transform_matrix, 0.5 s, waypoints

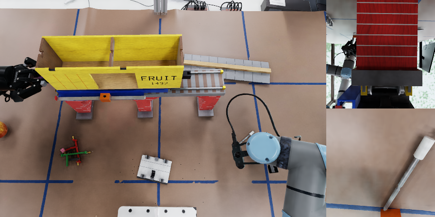R 296 -413 26, 6 -50 -86, 99 10 1, 27. L 503 316 233, 2 -100 0, 100 2 0, 21. Camera 188 -17 806, 35 -1 -94, -1 -100 1
right matrix: -0.083 0.995 0.061 0.296 0.861 0.103 -0.499 -0.413 -0.502 0.011 -0.865 0.026; gripper: 0.027
left matrix: -0.005 1.000 0.022 0.503 -0.004 0.022 -1.000 0.316 -1.000 -0.005 0.004 0.233; gripper: 0.021

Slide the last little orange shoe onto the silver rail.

right matrix: -0.086 0.994 0.063 0.297 0.860 0.106 -0.499 -0.412 -0.503 0.011 -0.864 0.044; gripper: 0.000
left matrix: -0.005 1.000 0.022 0.503 -0.003 0.022 -1.000 0.316 -1.000 -0.005 0.003 0.233; gripper: 0.000
